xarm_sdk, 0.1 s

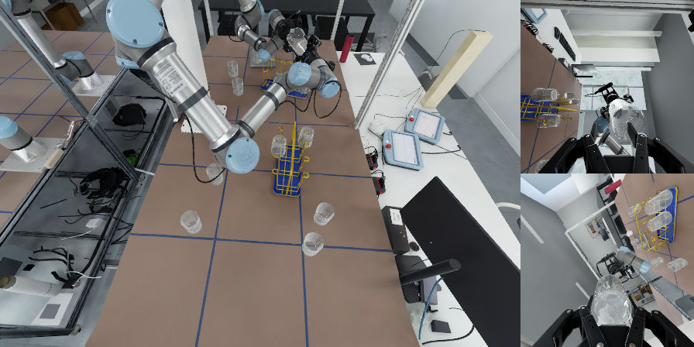R 544 -73 522, -30 95 5, -49 -11 -86, 71. L 514 16 489, 30 -96 0, 0 0 100, 65. Camera 403 -1122 1004, -2 57 -82, 100 5 1
right.set_servo_cartesian([543.8, -72.6, 522.3, -86.6, 30.2, 19.1])
right.set_gripper_position(688)
left.set_servo_cartesian([514.1, 16.2, 489.4, 89.9, -0.2, 17.2])
left.set_gripper_position(629)

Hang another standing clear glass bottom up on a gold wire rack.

right.set_servo_cartesian([547.0, -82.5, 528.8, -86.7, 30.2, 18.8])
right.set_gripper_position(386)
left.set_servo_cartesian([512.4, 25.8, 496.9, 89.9, -0.2, 17.3])
left.set_gripper_position(850)
